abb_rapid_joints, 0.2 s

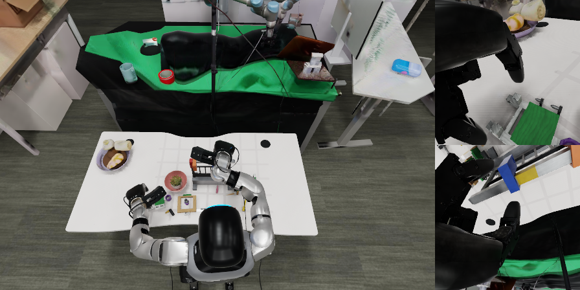R joints -81 -17 59 18 -22 84 33, 393 -12 249, 2 26 -97, 100 -8 0, 51, tips -10 56 129, -3 118 127, -44 50 62. L joints -16 48 -19 33 20 14 -1, 312 323 54, 5 -25 -97, -98 -18 0, 78, tips -19 -40 126, -21 -131 126, -52 -47 58. Camera -146 11 1138, 57 -3 -82, -7 -100 -1
T_ROB_R: MoveAbsJ [-80.5,-16.8,58.6,18.1,-21.6,83.9,32.7], vmax, fine, tool0;
T_ROB_R: g_MoveTo 51.3;
T_ROB_R: Set_thumb [-9.5,56.3,129.1];
T_ROB_R: Set_index [-2.6,117.8,127.3];
T_ROB_R: Set_middle [-43.7,50.4,62.0];
T_ROB_L: MoveAbsJ [-16.0,47.5,-19.1,32.7,19.7,13.7,-0.6], vmax, fine, tool0;
T_ROB_L: g_MoveTo 78.3;
T_ROB_L: Set_thumb [-18.8,-39.7,126.4];
T_ROB_L: Set_index [-21.5,-131.3,125.7];
T_ROB_L: Set_middle [-51.6,-47.3,58.4];

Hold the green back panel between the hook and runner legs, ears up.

T_ROB_R: g_MoveTo 58.4;
T_ROB_R: Set_thumb [-9.5,57.1,129.1];
T_ROB_R: Set_index [-2.5,117.2,127.3];
T_ROB_L: MoveAbsJ [-16.6,45.2,-19.9,36.2,20.4,12.4,1.7], vmax, fine, tool0;
T_ROB_L: g_MoveTo 84.4;
T_ROB_L: Set_thumb [-18.7,-40.3,126.5];
T_ROB_L: Set_index [-21.3,-130.7,125.8];
